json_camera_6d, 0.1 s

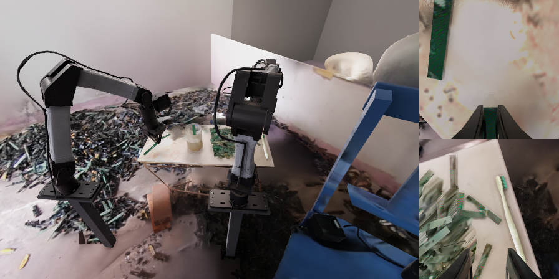R 216 -104 804, 16 43 89, 94 22 -27, 28. L -241 4 881, 6 72 69, 84 33 -42, 11. Camera 599, 0 -78 -63
{"right": {"position": [0.216, -0.104, 0.804], "rotation": [0.313, -0.874, 0.371, 0.936, 0.220, -0.274], "gripper": 0.028}, "left": {"position": [-0.241, 0.004, 0.881], "rotation": [0.532, -0.608, 0.590, 0.845, 0.333, -0.419], "gripper": 0.011}}

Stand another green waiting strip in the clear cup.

{"right": {"position": [0.216, -0.104, 0.804], "rotation": [0.313, -0.874, 0.371, 0.936, 0.220, -0.273], "gripper": 0.028}, "left": {"position": [-0.207, -0.071, 0.825], "rotation": [0.561, -0.788, 0.255, 0.771, 0.384, -0.507], "gripper": 0.000}}
